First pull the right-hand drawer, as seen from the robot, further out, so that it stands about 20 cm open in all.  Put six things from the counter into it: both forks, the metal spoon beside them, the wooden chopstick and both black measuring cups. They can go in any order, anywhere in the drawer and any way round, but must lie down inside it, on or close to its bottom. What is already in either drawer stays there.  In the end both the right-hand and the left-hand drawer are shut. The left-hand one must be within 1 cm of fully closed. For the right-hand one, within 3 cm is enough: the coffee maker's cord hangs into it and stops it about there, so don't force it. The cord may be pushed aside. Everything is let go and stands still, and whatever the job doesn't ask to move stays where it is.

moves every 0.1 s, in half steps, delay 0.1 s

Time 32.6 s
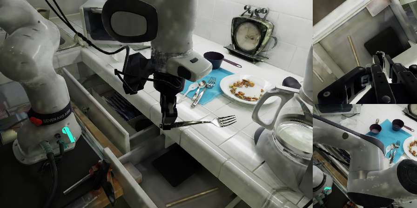C537 R506605355499600499504501600015e406486386

R442556448503556496490
R465584468500530498490
R486598487500512498490
R496602497
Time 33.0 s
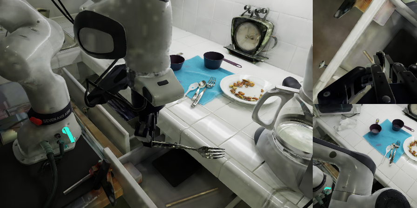C537 R498611348499600500526500597015e403486386

R504614499
R510624502
R511640504
R511650504
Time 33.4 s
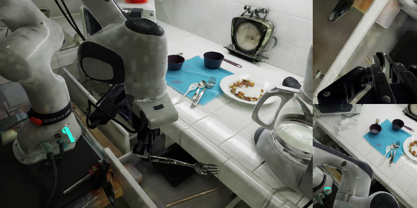C537 R498628349500600501529499596015e418486385

R519646493498484502490
R528638480496470501490
R551618462491442503490
R573602452491418503490
